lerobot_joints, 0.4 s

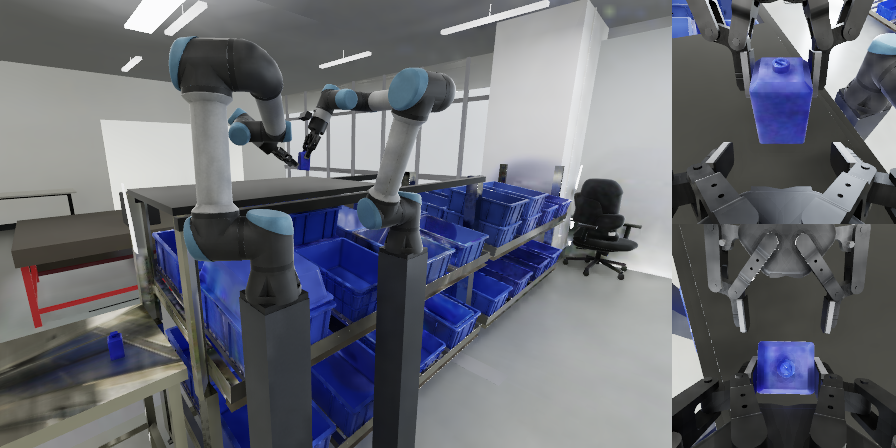R joints -188 -111 108 -92 -66 -77, 390 -119 675, 14 40 -91, 94 -34 0, 44. L joints -217 -86 106 -129 -137 65, 408 -68 635, -27 -72 -64, -94 35 0, 85. Camera -719 729 702, 72 -66 -23, -68 -74 0
{"right_j1.pos": -188.2, "right_j2.pos": -110.7, "right_j3.pos": 108.1, "right_j4.pos": -92.4, "right_j5.pos": -65.6, "right_j6.pos": -77.1, "right_grip.pos": 52, "left_j1.pos": -217.1, "left_j2.pos": -85.9, "left_j3.pos": 106.0, "left_j4.pos": -129.0, "left_j5.pos": -137.1, "left_j6.pos": 64.8, "left_grip.pos": 100}

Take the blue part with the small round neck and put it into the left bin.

{"right_j1.pos": -203.7, "right_j2.pos": -119.0, "right_j3.pos": 110.2, "right_j4.pos": -81.8, "right_j5.pos": -65.9, "right_j6.pos": -87.2, "right_grip.pos": 5, "left_j1.pos": -206.6, "left_j2.pos": -89.3, "left_j3.pos": 106.0, "left_j4.pos": -115.3, "left_j5.pos": -139.7, "left_j6.pos": 78.8, "left_grip.pos": 100}
